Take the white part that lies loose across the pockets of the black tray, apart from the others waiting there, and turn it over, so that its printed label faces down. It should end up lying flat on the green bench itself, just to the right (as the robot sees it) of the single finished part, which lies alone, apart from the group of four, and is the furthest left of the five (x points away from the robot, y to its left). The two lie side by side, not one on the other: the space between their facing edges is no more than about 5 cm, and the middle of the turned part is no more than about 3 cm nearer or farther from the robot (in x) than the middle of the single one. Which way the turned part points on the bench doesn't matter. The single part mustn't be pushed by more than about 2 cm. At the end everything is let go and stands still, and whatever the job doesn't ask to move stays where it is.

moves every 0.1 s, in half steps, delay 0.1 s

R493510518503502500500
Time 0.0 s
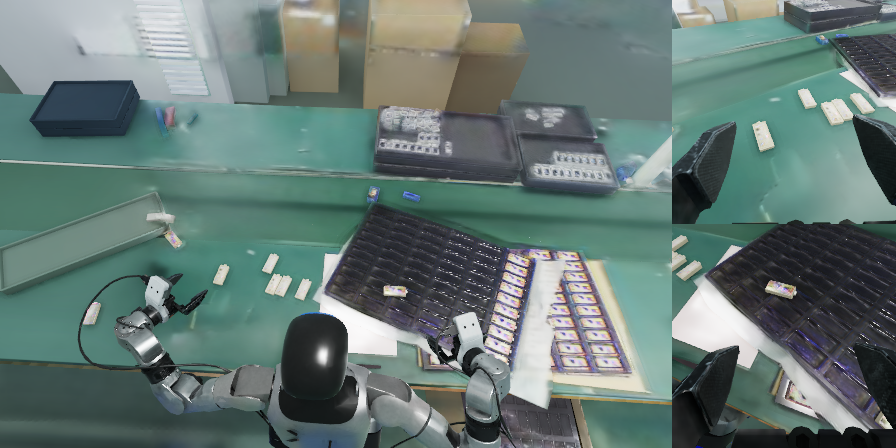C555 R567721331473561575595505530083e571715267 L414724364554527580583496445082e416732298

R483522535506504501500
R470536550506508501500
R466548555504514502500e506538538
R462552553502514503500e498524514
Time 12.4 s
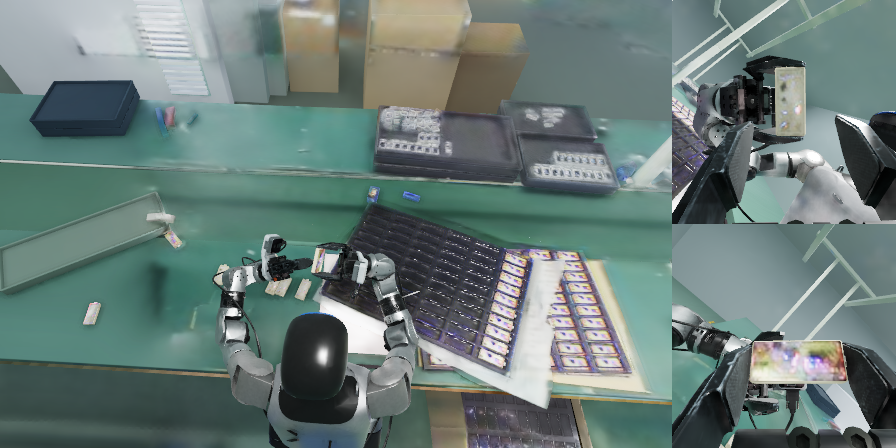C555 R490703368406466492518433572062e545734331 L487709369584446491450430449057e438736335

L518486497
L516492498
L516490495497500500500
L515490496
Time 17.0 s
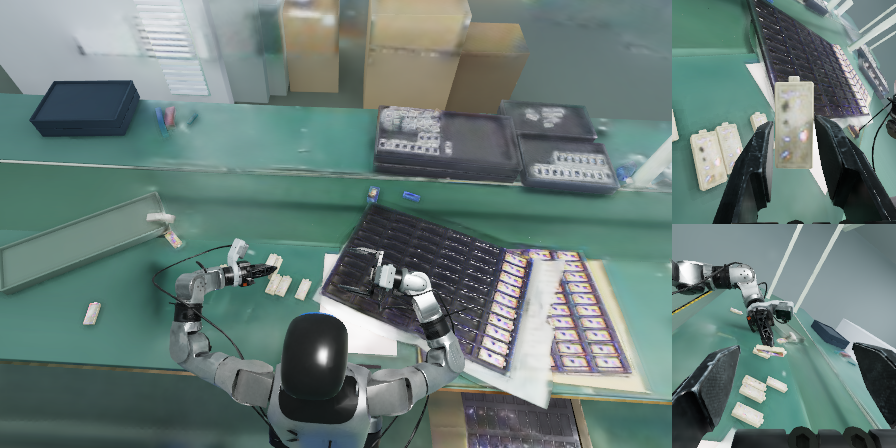C555 R508704364403488519522454586081e568728315 L462733378584538539554435447027e419721321

R504498502 L452540516504474542490
L454536515505474541490e490488480
L454536512505476541490e490488480
L457534512505476541490
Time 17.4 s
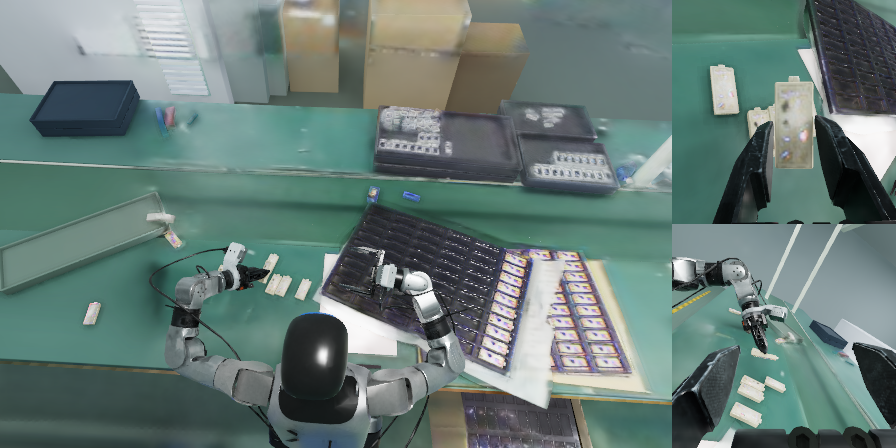C555 R508703364403488519523454586081e568728315 L455741380565557550576454454027e417720318

L458536511503476540490
L456534511504474542490
L456532511504474542490
L459530508503476540490
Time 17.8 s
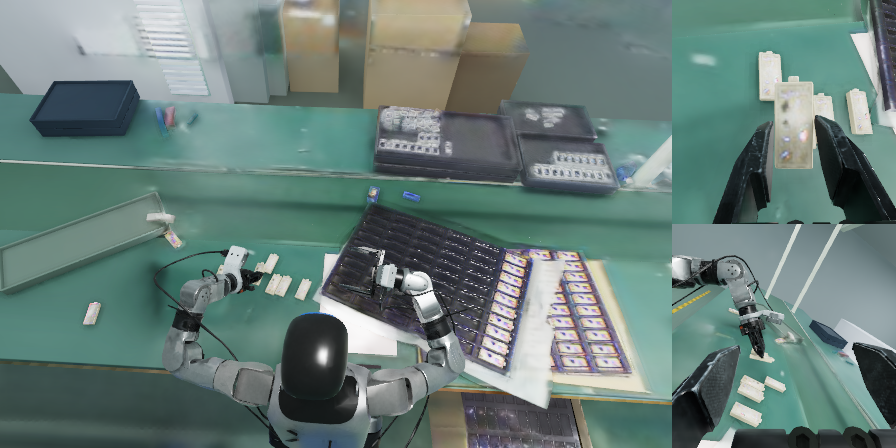C555 R508704364403488520523454586081e568728315 L448748382541569559590476464027e416720316

L463526507502480533490
L469520505502484526490
L473514508503488518490
L476512505501490512490
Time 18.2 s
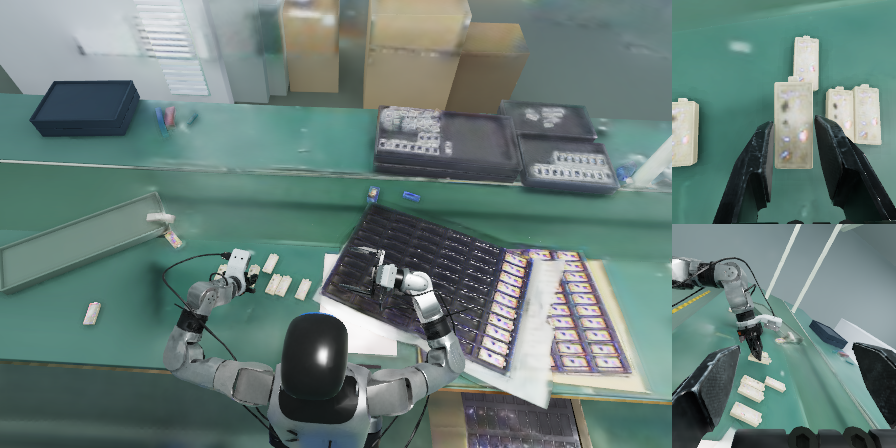C555 R508704364403488520523454586081e568728315 L443752382522575563596494473027e417721316

L478508507502492506490
L476510505502492506490
L476510505502494506490
L478510504502494506490
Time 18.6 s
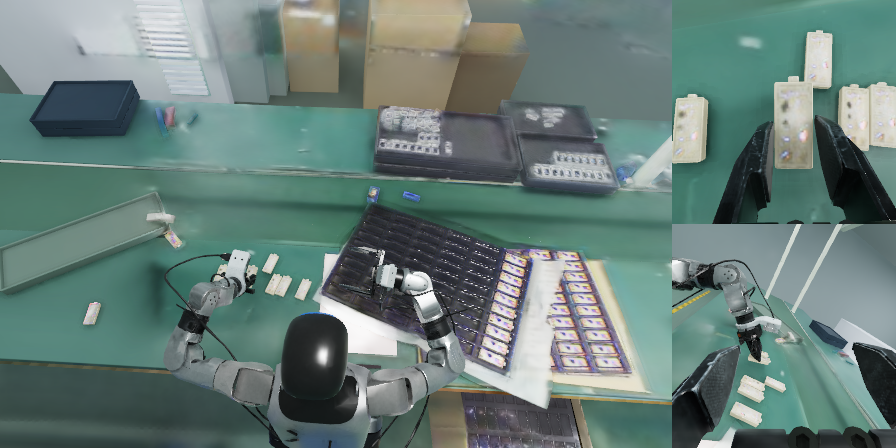C555 R508704364403488520523454586081e568728315 L441754383518575564597498475027e417722316

L478508504501494504490e502512499
L482506503501494504490
L484502502
L482498503501494504490
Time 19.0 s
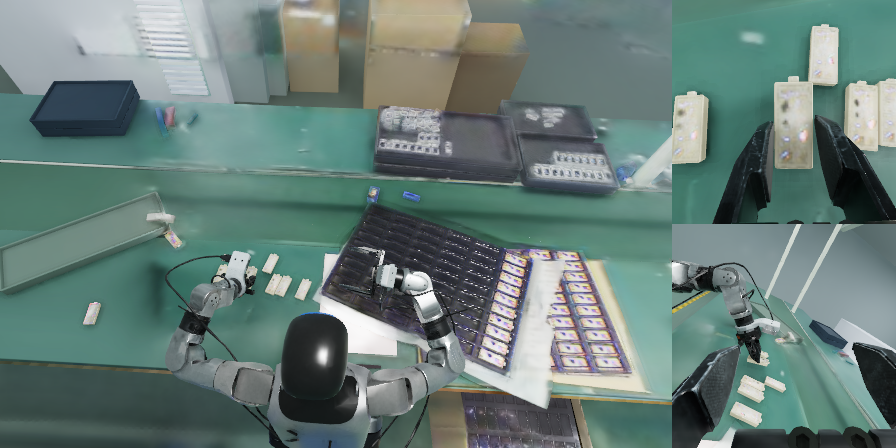C555 R508704364403488520523454586081e568728315 L441755383517575563597499475027e417723316

L484498502
L486498501
L487498502
L487498502
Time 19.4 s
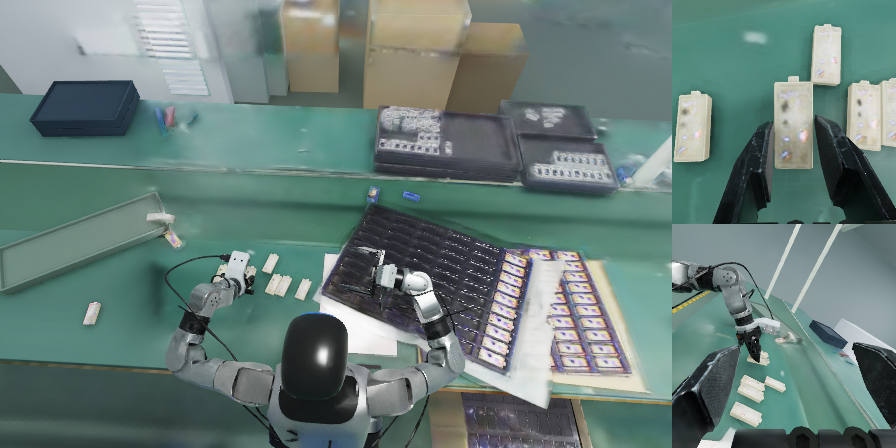C555 R508704364403488520523454586081e568728315 L440755383516575564597500476027e417723316

L491500502
L494500499
hold
hold
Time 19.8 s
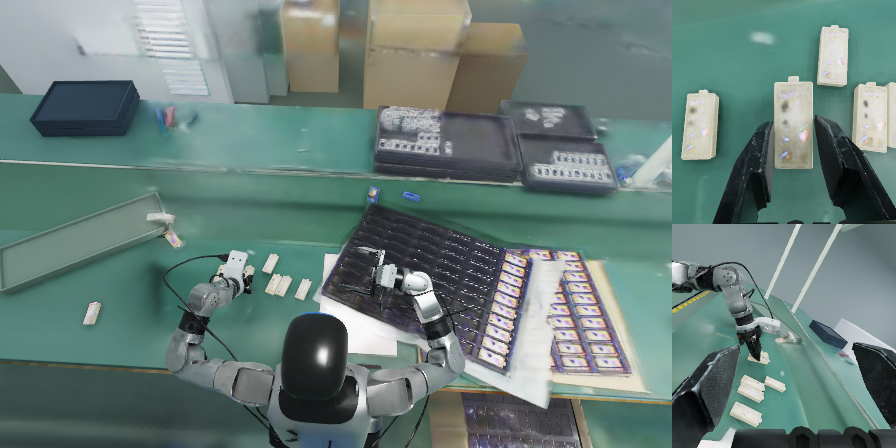C555 R508704364403488520523454586081e568728315 L439755383514576564597501478027e417723316

hold
hold
L484506512491500504490
L470512520482498509490
L469518515480496510490
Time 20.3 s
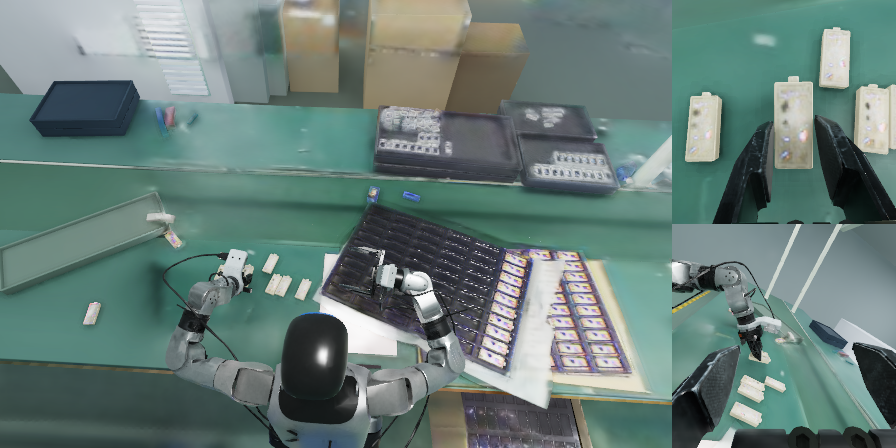C555 R508704364403488520523454586081e568728315 L437754386513577563597502478027e418722318

L472532503478496511490
L481536502480498510490
L485530506482498509490
L486528505483498508490e511484522
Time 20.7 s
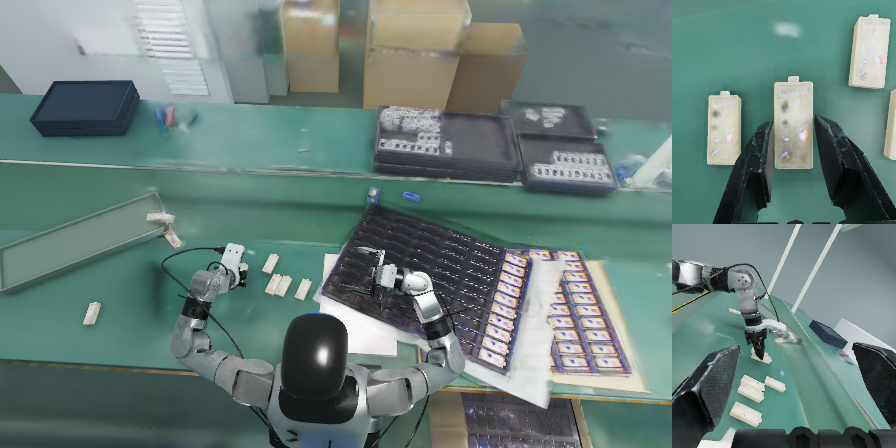C555 R508704364403488520523454586081e568728315 L433758387507584554598505480027e420719324

L490524503488498507490e506484515
L493522500492500503490
L500520500
L500516503
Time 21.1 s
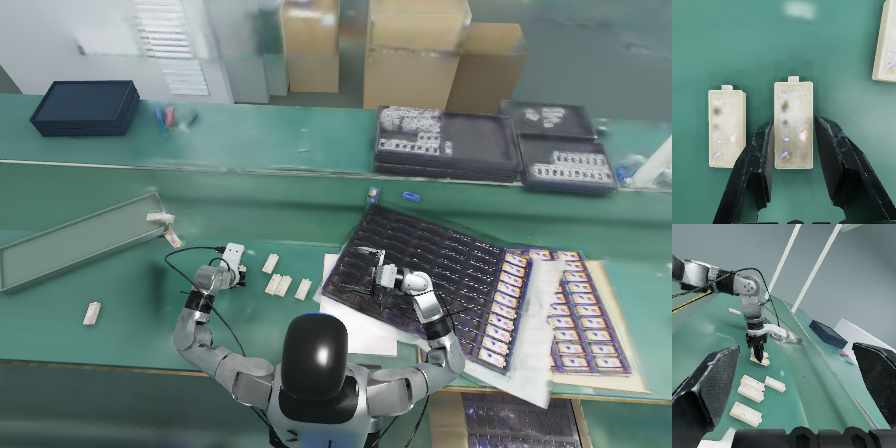C555 R508704364403488520523454586081e568728315 L431761387504587549598506480027e421718326

L498516504
L500512503
L502506503
L504504502
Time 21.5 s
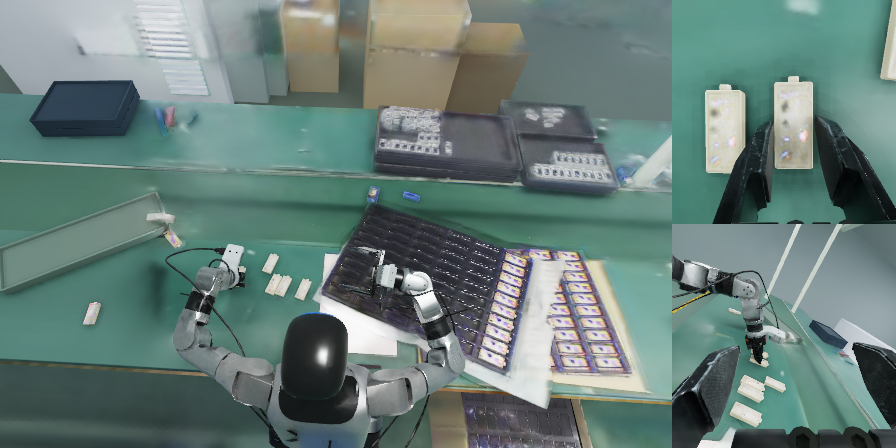C555 R508704364403488520523454586081e568728315 L430763387504587549598506480027e421718326

L504504502
L506504501
L506504501
L504504499
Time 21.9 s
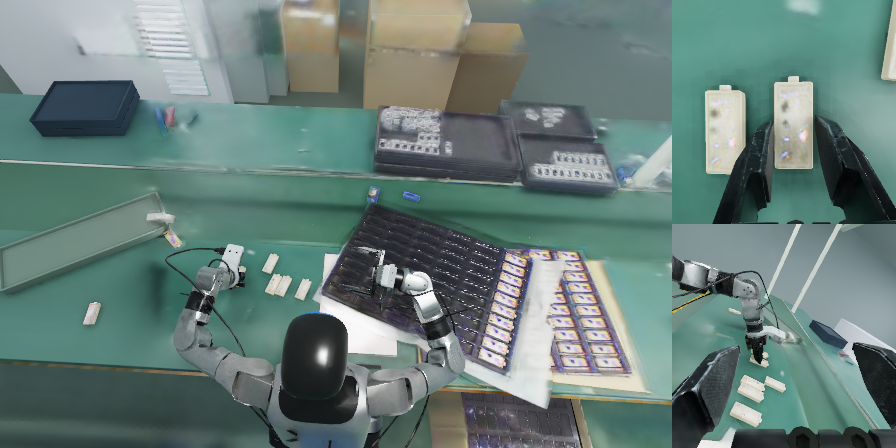C555 R508704364403488520523454586081e568728315 L430763388504587549598506480027e421718326

L504504499
L504504499
L503502500
L504502499
L504504499
L503502500
L504502499500500500514
L504504499500500500514
L504502499500500500511
hold
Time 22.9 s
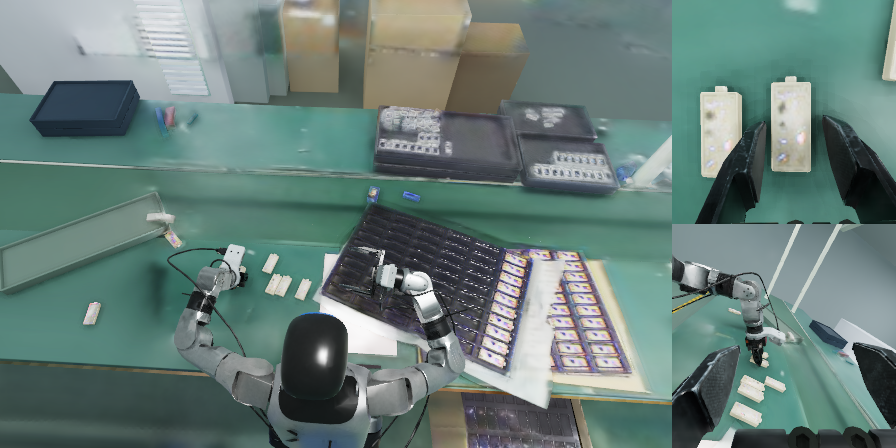C555 R508704364403488520523454586081e568728315 L431764388504587549598507480039e421719326

hold
L497496500
L497498500
L497478500
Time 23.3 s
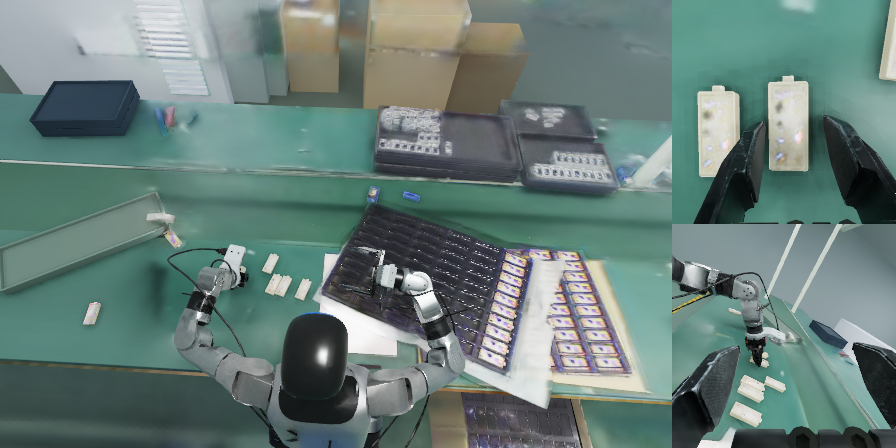C555 R508704364403488520523454586081e568728315 L431764387504587549598507480039e421718326

L496456501
L499422498509500498500
L499398498519500496500
L501408494519502496540
